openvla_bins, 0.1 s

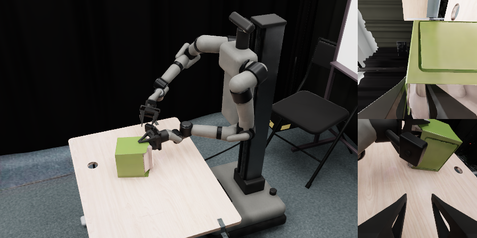R -161 32 1988, -14 89 -43, -97 -21 -12, 44. L -174 115 1804, -86 29 -43, 0 82 57, 29. Camera 1245, 0 -83 -56

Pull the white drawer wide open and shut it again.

128 128 128 128 128 128 124 130 126 129 129 135 132 87
